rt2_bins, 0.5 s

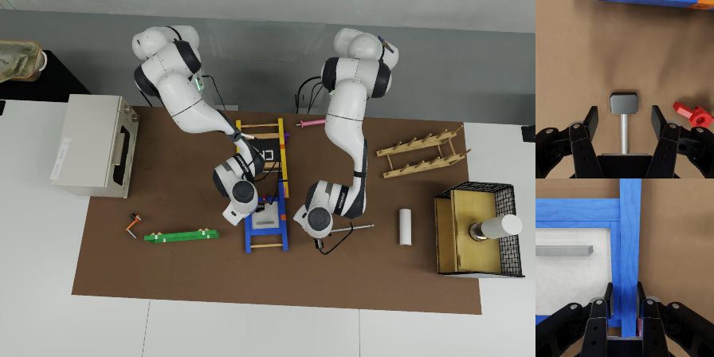R 617 -50 25, 1 0 -100, 9 -100 0, 29. L 690 220 40, -2 8 -100, -99 -16 0, 65. Camera 875 42 1449, -27 -1 -96, -4 100 0

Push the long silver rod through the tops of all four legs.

0 128 128 128 128 128 128 255 128 129 115 128 128 128 68
